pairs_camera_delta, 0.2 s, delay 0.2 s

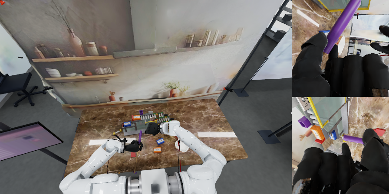R 42 281 1056, -19 71 68, 85 46 -25, 42, tips -2 -114 212, 10 -172 197, -24 -127 100, -12 -129 91, 9 -120 82. L -55 389 1098, 40 -6 91, 91 1 -40, 18, tips -19 129 201, -11 149 190, -28 125 101, -16 122 93, 2 118 86. Camera 1237, -2 -66 -75

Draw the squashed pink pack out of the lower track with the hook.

R: position x=-1 y=+0 z=+0 rotation rx=-0.1 ry=-0.1 rz=+0.0 grip=-1 | L: position x=+48 y=-20 z=-16 rotation rx=+4.0 ry=+7.9 rz=+16.7 grip=-18 thumb thumb_x=+0 thumb_y=+0 thumb_z=+0
